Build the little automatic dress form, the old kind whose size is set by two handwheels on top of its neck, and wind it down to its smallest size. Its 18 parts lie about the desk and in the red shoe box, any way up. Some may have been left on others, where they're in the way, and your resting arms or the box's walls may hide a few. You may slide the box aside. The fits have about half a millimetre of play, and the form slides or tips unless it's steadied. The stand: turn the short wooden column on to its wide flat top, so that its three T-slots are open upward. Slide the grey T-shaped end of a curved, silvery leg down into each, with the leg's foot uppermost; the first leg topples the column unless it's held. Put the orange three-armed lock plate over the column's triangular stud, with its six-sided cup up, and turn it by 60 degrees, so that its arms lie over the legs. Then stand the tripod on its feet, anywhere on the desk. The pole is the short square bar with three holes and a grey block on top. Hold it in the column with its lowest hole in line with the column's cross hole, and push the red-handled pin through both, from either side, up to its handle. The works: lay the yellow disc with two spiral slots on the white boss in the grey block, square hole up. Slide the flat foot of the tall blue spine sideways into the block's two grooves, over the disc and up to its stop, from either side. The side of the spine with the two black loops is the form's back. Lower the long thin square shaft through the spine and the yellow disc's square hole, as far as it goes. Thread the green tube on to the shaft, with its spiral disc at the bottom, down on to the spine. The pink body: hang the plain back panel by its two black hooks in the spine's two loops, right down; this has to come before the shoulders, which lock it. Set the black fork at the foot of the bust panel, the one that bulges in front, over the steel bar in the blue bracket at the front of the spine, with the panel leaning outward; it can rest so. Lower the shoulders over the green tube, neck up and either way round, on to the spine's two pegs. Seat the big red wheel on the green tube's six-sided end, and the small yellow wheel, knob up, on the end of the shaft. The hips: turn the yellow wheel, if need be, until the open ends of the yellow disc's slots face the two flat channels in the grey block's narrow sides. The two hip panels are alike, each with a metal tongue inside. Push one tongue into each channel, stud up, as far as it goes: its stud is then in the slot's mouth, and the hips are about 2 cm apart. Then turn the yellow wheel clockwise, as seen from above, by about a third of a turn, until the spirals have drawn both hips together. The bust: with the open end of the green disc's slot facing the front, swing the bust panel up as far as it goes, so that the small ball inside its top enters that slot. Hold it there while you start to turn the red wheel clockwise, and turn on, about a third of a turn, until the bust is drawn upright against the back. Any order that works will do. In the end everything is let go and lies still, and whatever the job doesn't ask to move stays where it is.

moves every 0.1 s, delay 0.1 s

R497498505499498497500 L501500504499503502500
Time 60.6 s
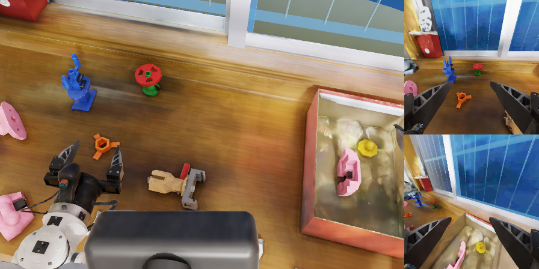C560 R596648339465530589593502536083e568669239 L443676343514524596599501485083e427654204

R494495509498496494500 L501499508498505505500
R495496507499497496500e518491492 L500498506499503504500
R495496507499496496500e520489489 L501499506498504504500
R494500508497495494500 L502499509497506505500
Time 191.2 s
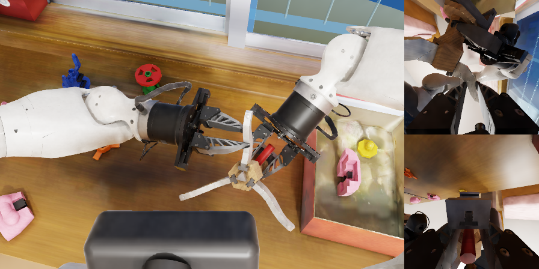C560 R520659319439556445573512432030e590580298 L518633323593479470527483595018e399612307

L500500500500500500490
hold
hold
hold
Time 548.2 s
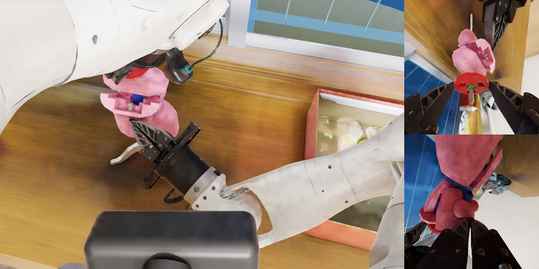C560 R467645341428483568435550443000e580618309 L467625358462586534434500425068e455537274

R501497504
R501497504
R502497505
R502496505
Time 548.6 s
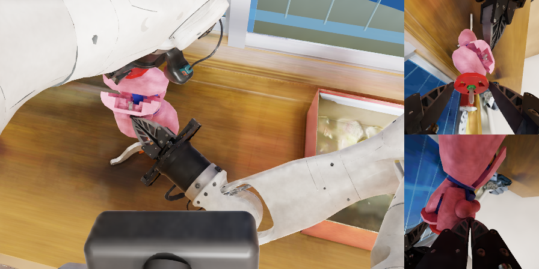C560 R467644342428483567435550443000e581617309 L467625358462586534434500425068e455537274

R501497504
R501497504
R501497505
R502497505
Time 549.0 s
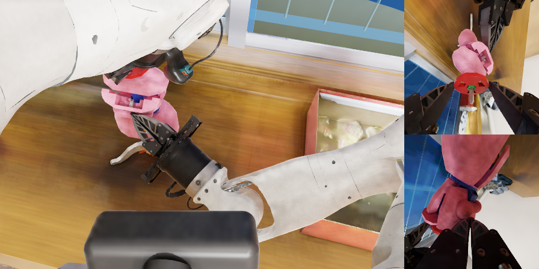C560 R467643343428483567435550443000e581616309 L467625358462586534434500425068e455537274

R502497505
R502497505
R501497505
R501497505
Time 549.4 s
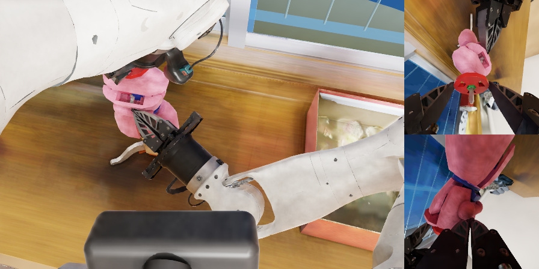C560 R468643345428483567435551443000e582615308 L467625358462586534434500425068e455537274

R502497505
R502497505
R501498505
R501498505
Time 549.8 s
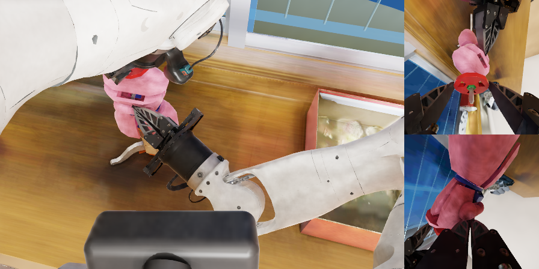C560 R468642346428483567435551443000e582614308 L467625358462586534434500425068e455537274

R502498505
R502499505
R501499504
R501499502
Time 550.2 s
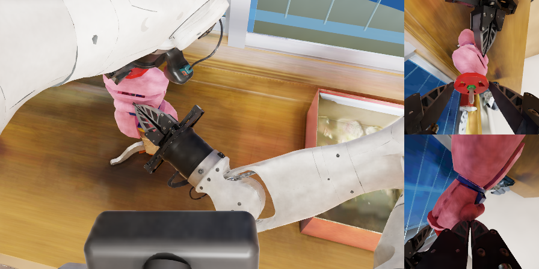C560 R468642347428483567435551443000e582614308 L467625358462586534434500425068e455537274

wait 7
L500500500500504500490
L500500500500508500490
L500500500500514500490
L501500500500518500490
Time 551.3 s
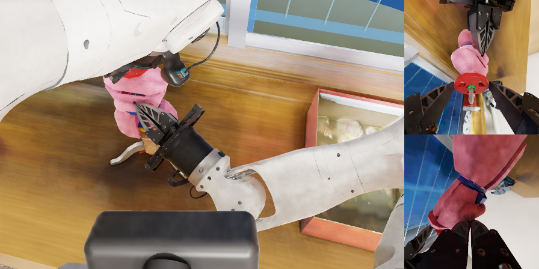C560 R469642348428483568435551444000e583614308 L467625358465586538427500431068e453536272

L500500499500519499490
L500500498500519499490
L499500498500518500490
L500500499500519500490
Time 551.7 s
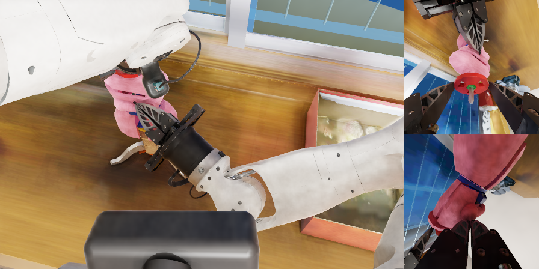C560 R469642348428483568435551444000e583614308 L468625358477586546411500454068e445534268

L500500500500519500490
L500500499500518500490
L500500499500519499490
L500500499500519499490
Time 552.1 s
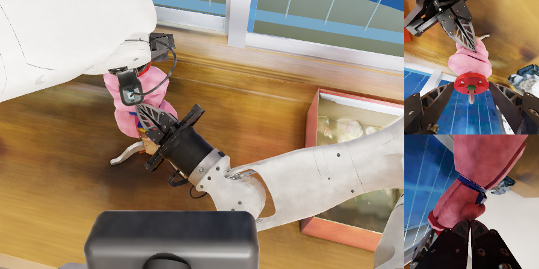C560 R469642348428483568435551444000e583614308 L468625358490586551402500482068e436534266

L499500499500518500490
L500500499500519500490
L500500500500519499490
L500500500499519499490
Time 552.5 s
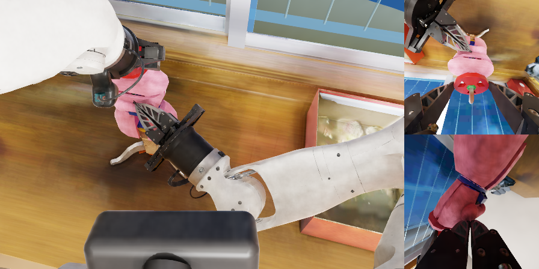C560 R469642348428483568435551444000e583614308 L468625358505586552401500511068e425536265

L500500500499519499490
L500500500500518499490
L500500500500518499490
L500500501500518499490
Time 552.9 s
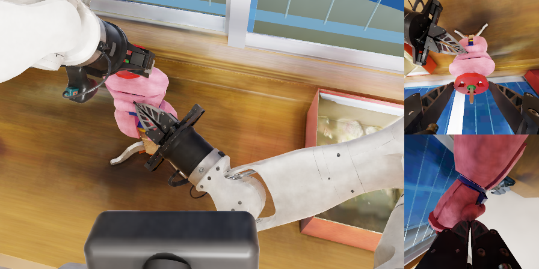C560 R469642348428483568435551444000e583614308 L468626358520586547408500539068e413541267

L500500501500518499490
L500500500500519500490
L500500500499519500490
L500500501499518499490
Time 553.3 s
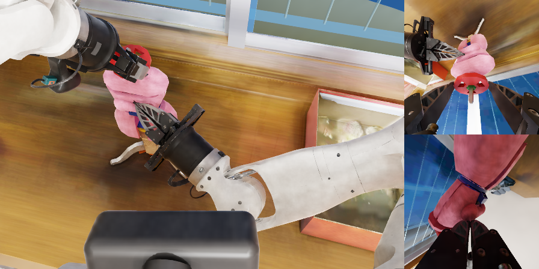C560 R469642348428483568435551444000e583614308 L469626358532586540423499564068e403547271

L500500501500518499490
L500500500500518499490
L499500501499518499490
L499500501499519499490e503502511
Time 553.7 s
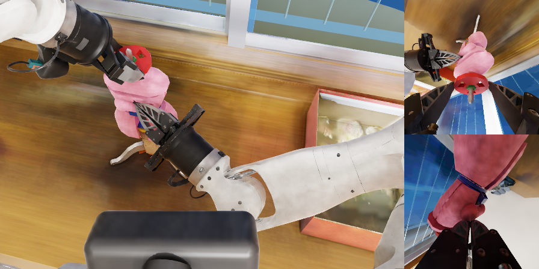C560 R469642348428483568435551444000e583614308 L469625357542586529444500583068e399553275

L499500501500519500490e506501512
L498500501500518500490
L498500502500518500490
L498500502500519500490
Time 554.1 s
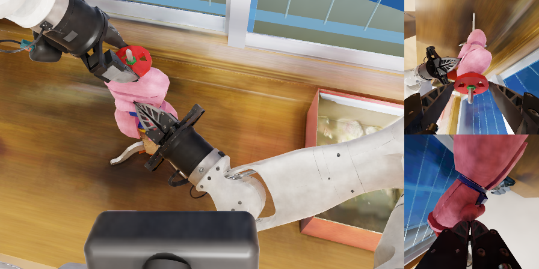C560 R469642348428483568435551444000e583614308 L469625357549586515470501595068e400554280

L499500502500519500490
L498500502500518500490
L498500502501510500490
L498500503
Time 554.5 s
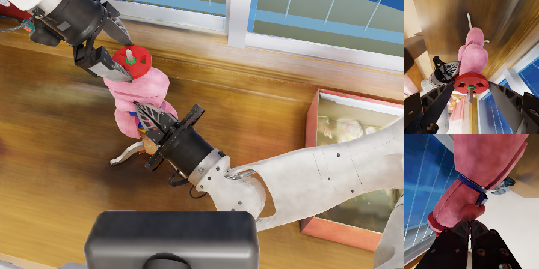C560 R469642348428483568435551444000e583614308 L469625357552585502495501600068e404555287

hold
hold
hold
hold
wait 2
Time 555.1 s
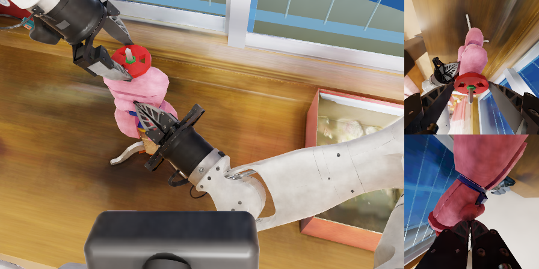C560 R469642348428483568435551444000e583614308 L469625357552586502496500600068e404555287

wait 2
L500500500500503500490
L500500500500506500490
L500500500500507501490
L500500500500507501490
L501500499499507500490
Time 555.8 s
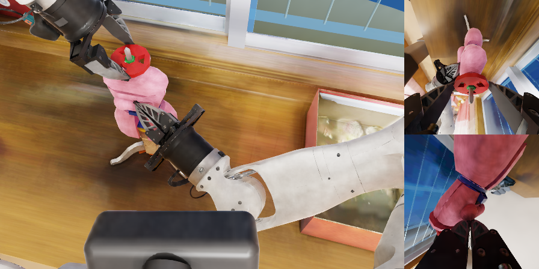C560 R469642348428483568435551444000e583614308 L469625357552586498505500600068e405556289

L501500499499507500490
L501500500500507500490
L500500500500500500490
L500500500500500500490
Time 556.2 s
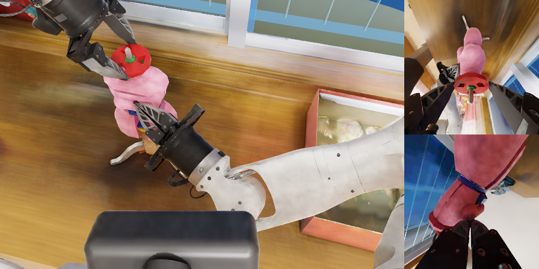C560 R469642348428483568435551444000e583614308 L469625358551585493513500599068e407557292

hold
hold
hold
hold
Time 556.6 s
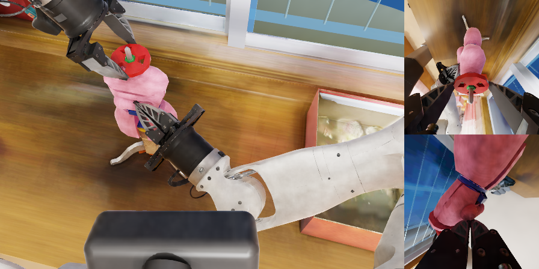C560 R469642348428483568435551444000e583614308 L469625358552585493513500599068e406557292

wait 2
L500500500500497500490
L500500500500494500490
L500500499500496500490
hold
L500500500500499500516
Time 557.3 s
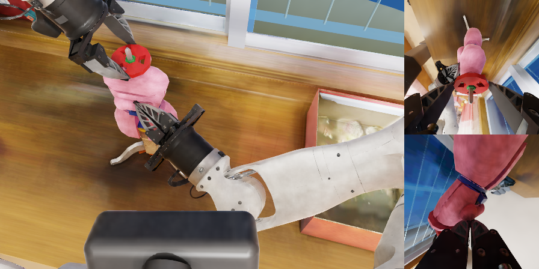C560 R469642348428483568435551444000e583614308 L469625357551586495509500600068e406556291

L500500500500499500516
L500500501500500499513
hold
L500498501
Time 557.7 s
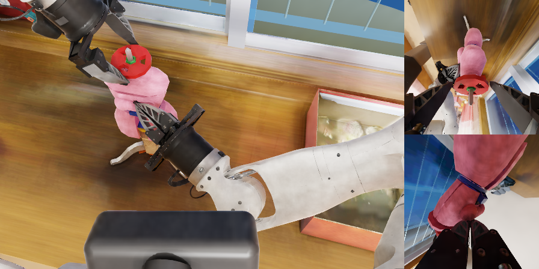C560 R469642348428483568435551444000e583614308 L469626357551586495509501600082e406557291

L500497501
L500498501
L500498501
L500498501
L500498501
L501498501
L501498501
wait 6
R503501495
R505502489
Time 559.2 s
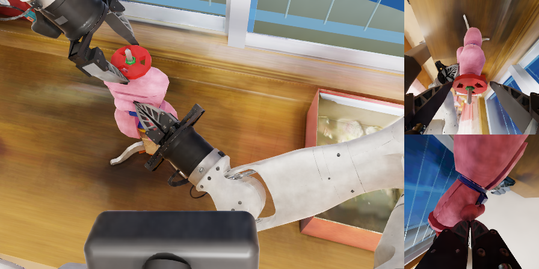C560 R469641347428483568435551444000e583614308 L469626357552585495509500600082e406557291

R504502491
R506502492499500500500
R509503491499501501500
R510504489498502501500
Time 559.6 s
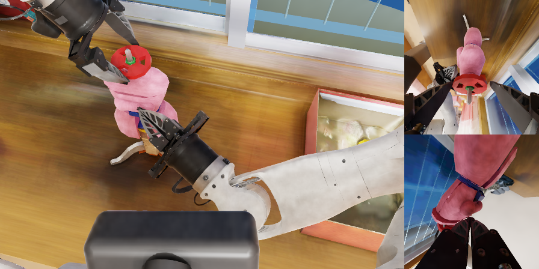C560 R471642344429483568434550444000e585614307 L469626358552585495509500600082e406557291

R510505489
R509503491
R510504498497502500540
R512504503496504501540
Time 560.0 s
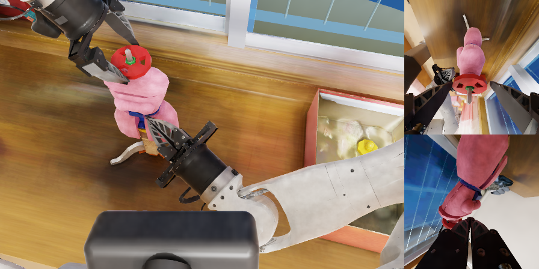C560 R475643341430484570433549444005e587615304 L469626358552585495509500600082e406557291

R513504505496505501539
R513505505495505501519
R513504505495504501507
R513504505496504501500
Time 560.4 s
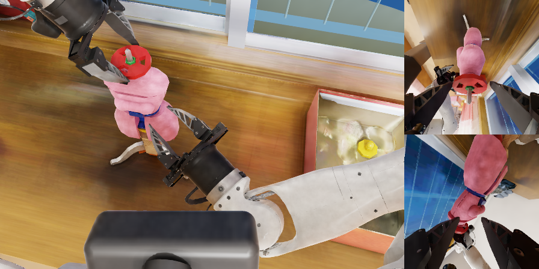C560 R480645343435487575429544446049e590615302 L469626358552585495508500600082e406557291

R509502504497503501500
R509503504497503501500
R511503504497504501500
R513504505496505501500
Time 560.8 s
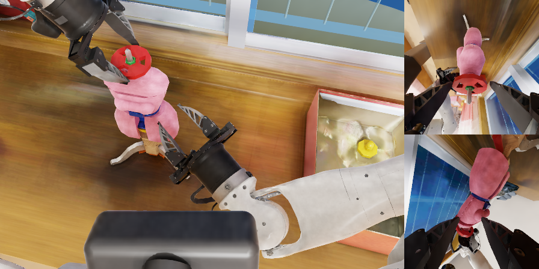C560 R484646345439490579425541447049e592615300 L469626358552585495508500600082e406557291

R513504505495505501500
R514503506496505501500
R513503506496505501500
R509502503497503501500
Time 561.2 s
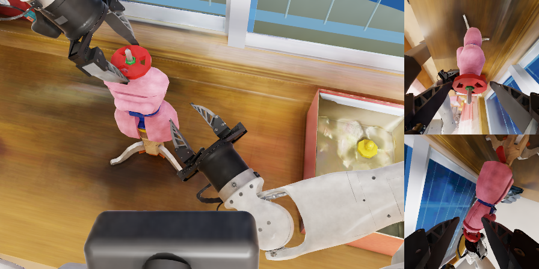C560 R490648347445494583421537451049e594615298 L469626358552585495508500600082e406557291

R509502503498503501500
R512504504497504501500
R513504505496505502500
R513503505496505502500
